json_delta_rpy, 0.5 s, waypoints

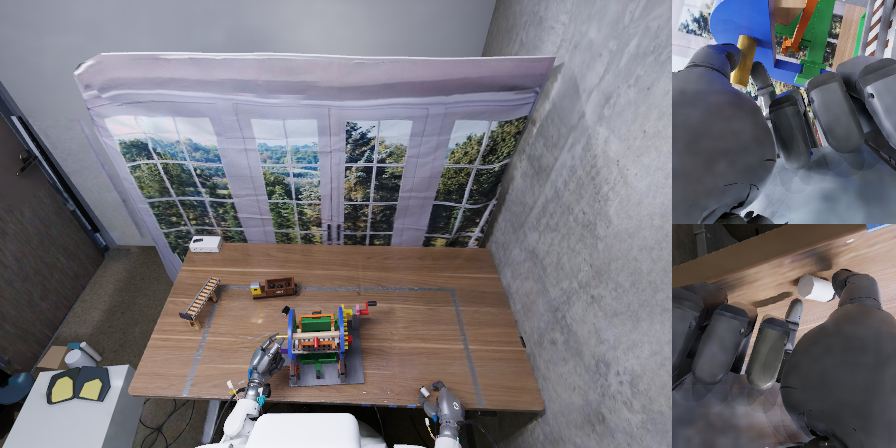R 313 -353 16, 42 29 -86, -56 83 0, 36, tips -74 -139 227, -72 -184 229, -35 -148 128, -15 -150 123, 1 -156 117. L 424 142 210, 47 -77 44, 75 8 -66, 12, tips -53 160 216, -54 181 218, -27 155 120, -5 155 118, 13 161 109. Camera -129 -55 1312, 70 1 -71, 1 -100 -1

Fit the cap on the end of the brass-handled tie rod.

{"right": {"position": {"x": 2.2, "y": 1.5, "z": -6.0}, "rotation": {"roll": -0.3, "pitch": 0.3, "yaw": 0.6}, "grip": 0.00, "thumb": {"thumb_x": 6.2, "thumb_y": -11.4, "thumb_z": -3.7}, "index": {"index_x": 4.6, "index_y": 10.6, "index_z": -2.9}, "middle": {"middle_x": 0.0, "middle_y": -0.1, "middle_z": -0.1}}, "left": {"position": {"x": 0.0, "y": 0.1, "z": 0.0}, "grip": 0.00, "thumb": {"thumb_x": -0.2, "thumb_y": -0.4, "thumb_z": 0.2}, "index": {"index_x": 0.3, "index_y": -0.8, "index_z": -0.3}, "middle": {"middle_x": 0.0, "middle_y": -0.1, "middle_z": 0.1}, "little": {"little_x": 0.0, "little_y": 0.1, "little_z": -0.1}}}
